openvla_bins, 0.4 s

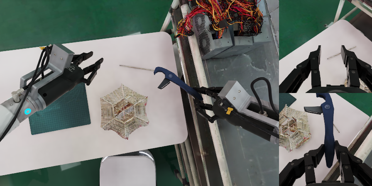R 182 1 546, -56 -34 76, 63 -77 12, 21. L -151 -122 578, 47 -57 68, 83 55 -11, 39. Camera 865, 7 -7 -100

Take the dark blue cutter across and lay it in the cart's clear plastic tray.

162 144 125 126 126 138 0 128 128 128 128 128 128 104
